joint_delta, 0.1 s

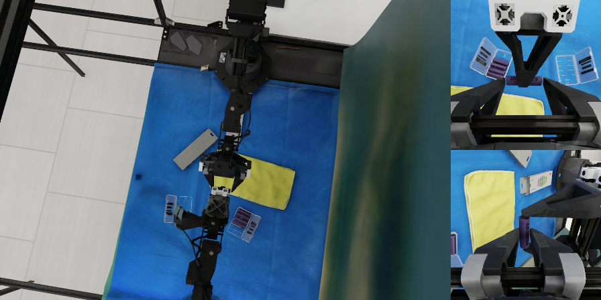R joints 0 -7 33 2 13 -91, -2 -19 189, 0 76 -65, -1 65 76, 12. L joints 1 -4 27 -3 17 1, 0 -3 192, 0 -76 -65, -100 -1 1, 53. Camera 25 -94 1302, -3 18 -98, 99 16 0

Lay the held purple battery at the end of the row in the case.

R500500500500501500494 L499498505502493499513
